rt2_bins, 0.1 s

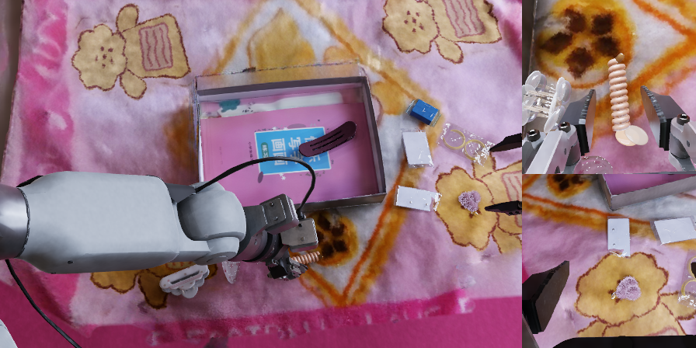R 472 -250 132, 11 61 -79, 99 -17 0, 99. L 372 36 23, 9 -41 -91, -97 -24 1, 37. Camera 94 94 1064, 38 1 -93, 2 -100 0

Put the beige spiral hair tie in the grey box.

0 128 128 128 128 128 128 1 128 128 127 129 128 129 255
